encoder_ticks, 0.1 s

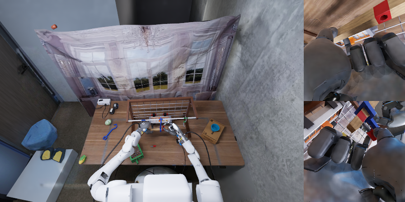R joints -55 -19 -15 -78 -1 39 12, 540 -36 219, 13 98 -14, -99 11 -13, 13, tips -45 -156 228, -46 -177 230, -17 -147 130, 6 -146 128, 25 -145 122. L joints 44 46 34 -125 36 27 -26, 536 61 175, 9 -25 -97, 100 6 7, 16, tips -75 152 217, -76 177 217, -37 148 124, -17 150 124, 3 154 118. Camera -89 39 1346, 63 2 -77, 0 -100 -3
1424,1835,1883,1164,2033,2486,2188,13,-45,-156,228,-46,-177,230,-17,-147,130,6,-146,128,25,-145,122,2548,2568,2438,630,2458,2360,1749,16,-75,152,217,-76,177,217,-37,148,124,-17,150,124,3,154,118

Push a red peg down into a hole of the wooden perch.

1429,1837,1879,1186,2028,2498,2186,0,-45,-156,228,-46,-177,230,-17,-147,130,6,-146,128,25,-145,122,2548,2568,2438,630,2458,2359,1749,0,-75,152,217,-76,177,217,-37,148,124,-17,150,124,3,154,118
